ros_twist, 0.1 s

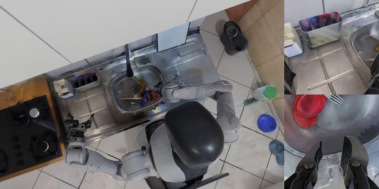R 359 -42 73, 34 17 -92, 94 -14 32, 29. L 352 453 271, 90 -34 -28, -36 -93 -2, 121. Camera 194 137 1345, 13 -5 -99, -35 -94 0

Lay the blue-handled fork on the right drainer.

right_twist: {linear: {x: -0.053, y: 0.114, z: -0.069}, angular: {x: -0.19, y: 0.25, z: 0.60}}
right_gripper: {position: 0.028}
left_twist: {linear: {x: 0.000, y: 0.000, z: 0.000}, angular: {x: 0.00, y: 0.00, z: 0.00}}
left_gripper: {position: 0.121}
